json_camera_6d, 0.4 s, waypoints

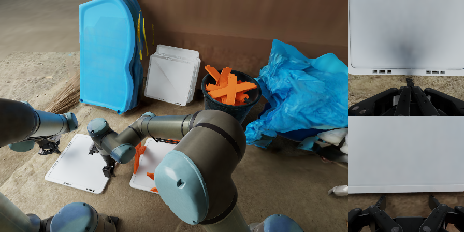R -273 248 911, 1 67 74, 23 -72 65, 88. L -592 180 952, 0 67 74, -23 72 -65, 0. Camera 853, 0 -67 -74
{"right": {"position": [-0.273, 0.248, 0.911], "rotation": [-0.972, -0.170, 0.161, 0.234, -0.723, 0.650], "gripper": 0.088}, "left": {"position": [-0.592, 0.180, 0.952], "rotation": [0.973, 0.171, -0.157, -0.232, 0.719, -0.655], "gripper": 0.000}}

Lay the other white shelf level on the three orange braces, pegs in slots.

{"right": {"position": [-0.274, 0.251, 0.916], "rotation": [-0.972, -0.172, 0.158, 0.233, -0.723, 0.650], "gripper": 0.088}, "left": {"position": [-0.591, 0.185, 0.957], "rotation": [0.973, 0.169, -0.156, -0.230, 0.720, -0.655], "gripper": 0.000}}
